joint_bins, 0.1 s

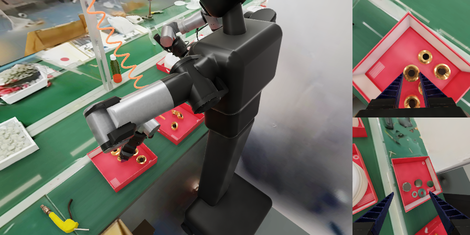R joints -88 -36 98 -56 -98 99 50, 336 -281 135, -45 -49 -75, -89 27 35, 99. L joints -37 80 -82 -127 17 69 -36, 250 373 34, 34 32 -88, 63 -77 -3, 45. Camera -317 657 942, 44 -51 -73, -74 -67 2

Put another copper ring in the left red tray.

128 129 128 129 128 128 128 247 128 127 128 128 128 128 128 89
